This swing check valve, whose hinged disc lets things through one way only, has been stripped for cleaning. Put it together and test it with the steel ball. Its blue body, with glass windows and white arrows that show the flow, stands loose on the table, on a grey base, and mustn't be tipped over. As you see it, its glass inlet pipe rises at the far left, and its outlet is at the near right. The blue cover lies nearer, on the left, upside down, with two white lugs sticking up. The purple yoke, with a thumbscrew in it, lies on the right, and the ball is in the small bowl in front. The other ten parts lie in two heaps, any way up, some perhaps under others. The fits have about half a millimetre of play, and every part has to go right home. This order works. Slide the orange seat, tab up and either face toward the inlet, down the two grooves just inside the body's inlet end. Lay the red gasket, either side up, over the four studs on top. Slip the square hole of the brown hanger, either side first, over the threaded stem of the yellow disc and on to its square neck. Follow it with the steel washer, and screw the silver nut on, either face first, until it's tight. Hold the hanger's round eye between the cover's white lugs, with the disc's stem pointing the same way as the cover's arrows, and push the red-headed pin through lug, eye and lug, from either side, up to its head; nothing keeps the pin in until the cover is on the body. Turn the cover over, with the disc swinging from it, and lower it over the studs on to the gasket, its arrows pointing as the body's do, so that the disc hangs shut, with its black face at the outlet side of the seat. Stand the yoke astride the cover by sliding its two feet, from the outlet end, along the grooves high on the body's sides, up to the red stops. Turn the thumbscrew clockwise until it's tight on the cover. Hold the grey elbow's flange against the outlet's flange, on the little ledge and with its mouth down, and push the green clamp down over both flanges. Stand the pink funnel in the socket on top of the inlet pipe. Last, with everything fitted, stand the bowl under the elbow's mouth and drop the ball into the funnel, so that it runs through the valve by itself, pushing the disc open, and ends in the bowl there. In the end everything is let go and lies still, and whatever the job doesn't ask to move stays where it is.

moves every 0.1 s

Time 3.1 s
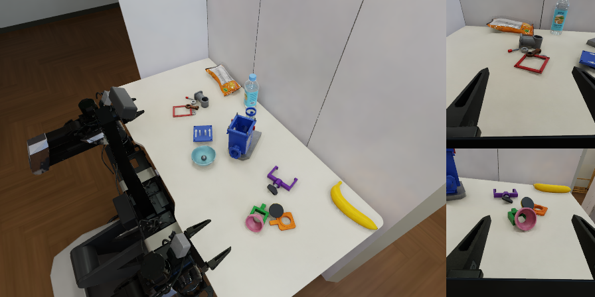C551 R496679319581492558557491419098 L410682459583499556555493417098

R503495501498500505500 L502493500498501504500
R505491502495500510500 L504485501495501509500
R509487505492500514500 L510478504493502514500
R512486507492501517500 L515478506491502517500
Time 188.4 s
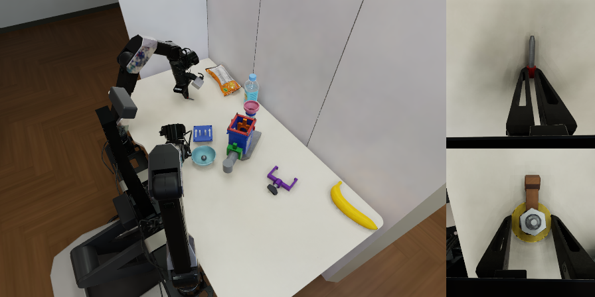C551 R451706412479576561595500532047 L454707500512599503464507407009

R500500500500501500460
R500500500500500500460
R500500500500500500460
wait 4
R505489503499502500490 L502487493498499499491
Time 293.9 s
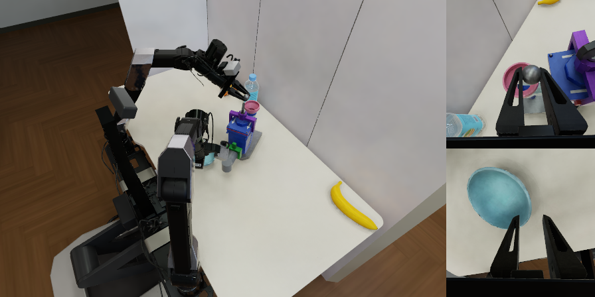C551 R478694392503597526487526404029 L521652433582546467453521414021

R498501500 L514514509500500496490
R498501501 L512512508
R498501500 L508507506500500498490
L506507505
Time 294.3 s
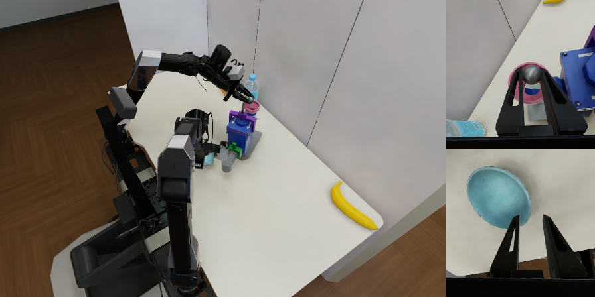C551 R478694392503597526487526404029 L525657435583544467454522414021

L504507504
L503506504
L502506503501500498490
L502506503
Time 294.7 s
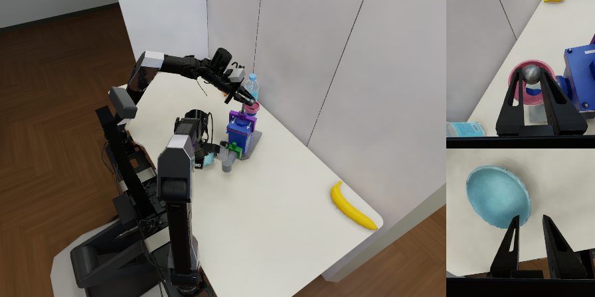C551 R477694392503597526488526404029 L526660436584543467454522414021

L502506503
L502501503
L501499503
L501498502
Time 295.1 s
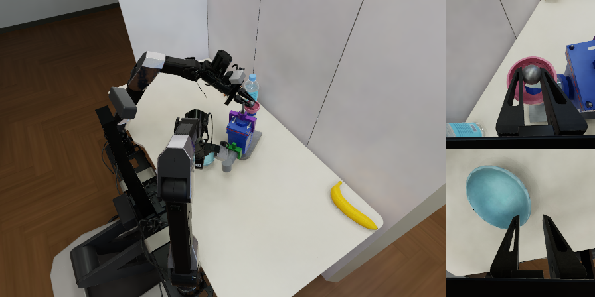C551 R477694392503597526488526404029 L527661436584543467454523414021

L501498502
L501498502
L501497502
L501498502
hold
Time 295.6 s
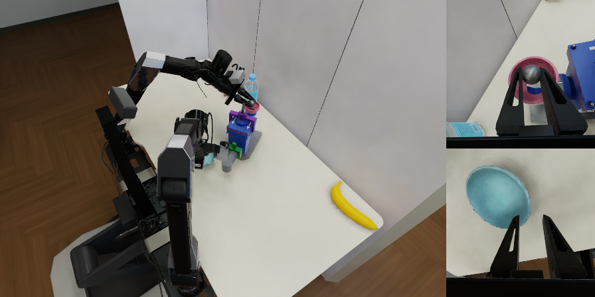C551 R477694392503597526488526404029 L527661436584543467454523414021

hold
hold
R502506501499501500488
R504511502499501500488
R505513502499500500493
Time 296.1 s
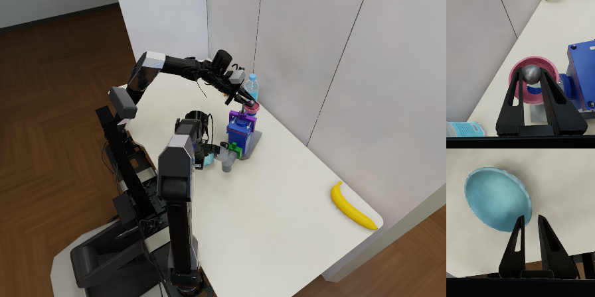C551 R478696393503597525487526404017 L527661436584543467455523414021

R503512501
R503509501
R503509501
R502506500
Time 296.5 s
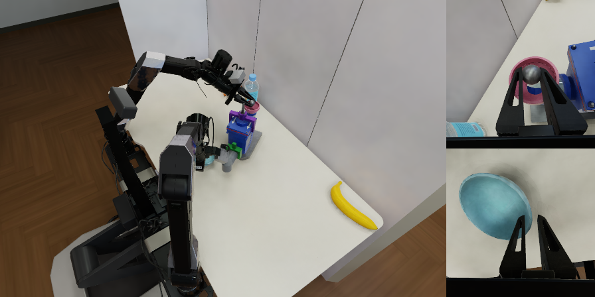C551 R478700393503597525488525404017 L527661436584543467455523414021

R502506500
R502506501
R502507501
R502505501
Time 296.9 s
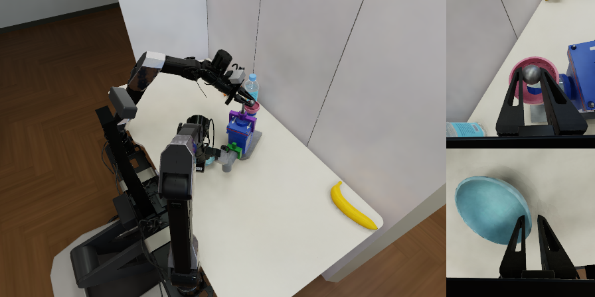C551 R478702394503597525487525404017 L527661436584543467455523414021

R502503500
hold
hold
hold
hold
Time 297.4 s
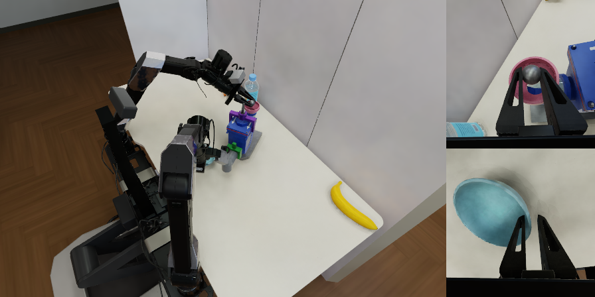C551 R478702394503597525488525404017 L527661436584543467455523414021

hold
R500500500499500500483
R500500500499500500483
R500500500500500500495
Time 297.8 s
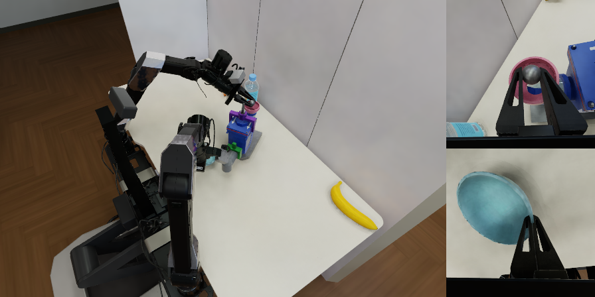C551 R478701394503596526488526404003 L527661436584543467455523414021

R500503498
R500502498
R500502498
R500502498
R500502498
R500502498
R500502498
R500502498
R500502499
R500502499
R500502499
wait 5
R507499493
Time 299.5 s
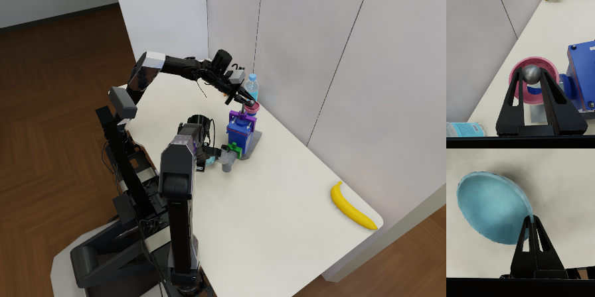C551 R479702394503596526488526404003 L527661436584543467454523414021

R515498488
R523497482
R527496481
R528496481502502499497
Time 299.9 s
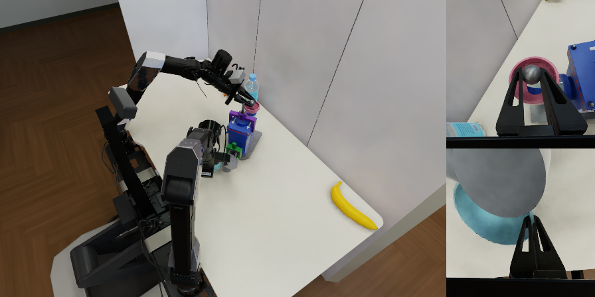C551 R487702387502597524489524404004 L527661436584543467454523414021

R526496483503502499497
R519496488502502499497
R516496491
R514496493
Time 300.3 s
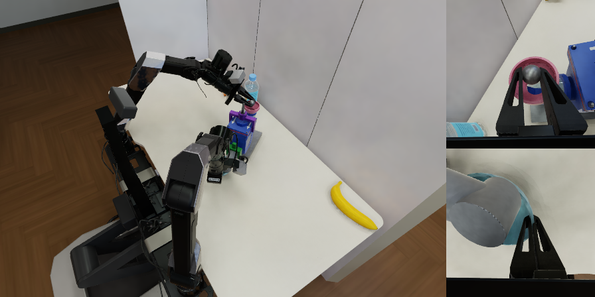C551 R493702382502597525488525404003 L527661436584543467454523414021

R514496492
R512496494
R510496496
R509496497
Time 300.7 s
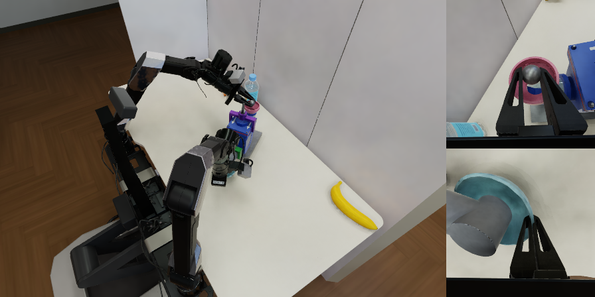C551 R497702380502597525488525404003 L527661436584543467454523414021

R509497497
R509497496
R509498496
R507497498
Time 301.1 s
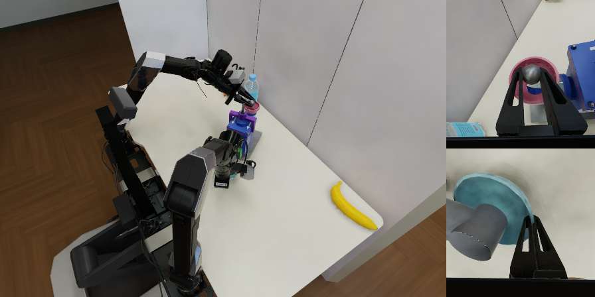C551 R499702378502597525488525404003 L527661436584543467454523414021

R505497499
R504497500
R503497500
R503497501
R503497501
R503497501
R502498501
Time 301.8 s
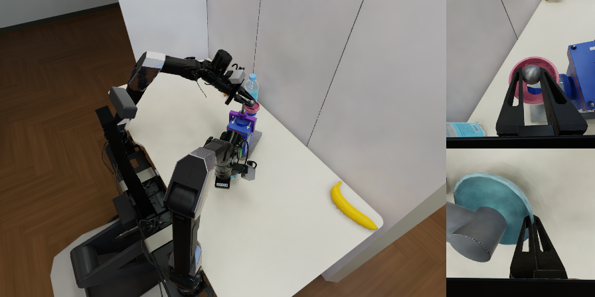C551 R499702378503597525488525404003 L527661436584543467454523414021

R501498501
R501498501
R501498502
R500498502
R500499502
R500499501
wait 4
R500499501501499500514
R500499501501499500514
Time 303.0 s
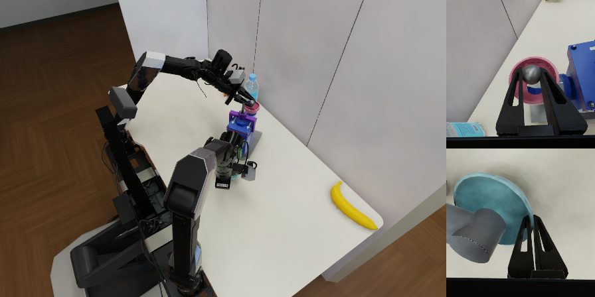C551 R500702377504597525488525404011 L527661436584543467454523414021

R500498502501500500509
R499498502
R499498502
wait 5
R500490497 L500500500500500500515
R499479494 L500500500500500500515
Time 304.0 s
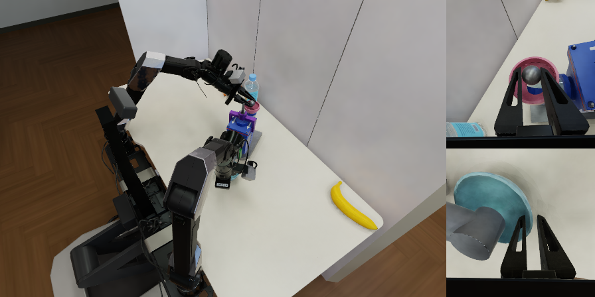C551 R500701377503597524487524404016 L527661436584543467454523414023

R502472492501498499500 L500500500500500500512
R506471490501495497500
R513480487500491494500
R518488486500487492500
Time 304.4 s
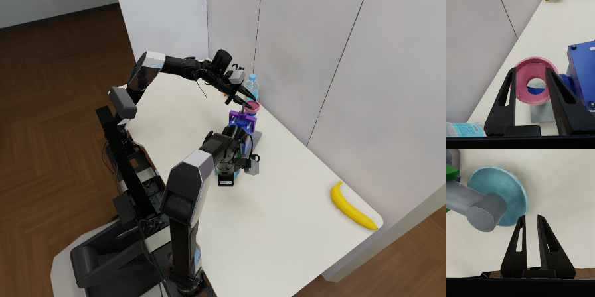C551 R503691373506597525501525403016 L527661436584543467455523414035

R520495485499486492500 L490495504
R520498485499486491500 L481489507
R520501485499487491500 L477485509
R519502484498487491500 L477484508
